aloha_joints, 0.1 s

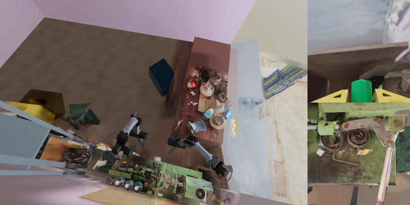R joints -12 77 97 -83 -6 -11, 275 -272 310, 47 0 -88, 1 -100 0, 93. L joints 59 101 93 -43 -27 -28, 172 660 239, -10 72 -69, 99 13 -2, 14. Camera 361 44 1713, -42 -10 -90, -23 97 0
[1.028, 1.759, 1.620, -0.754, -0.478, -0.495, 0.15, -0.211, 1.345, 1.691, -1.444, -0.103, -0.194, 1.00]

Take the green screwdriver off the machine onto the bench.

[1.293, 1.777, 1.505, -0.621, -0.536, -0.569, 0.00, -0.211, 1.345, 1.691, -1.444, -0.103, -0.194, 1.00]
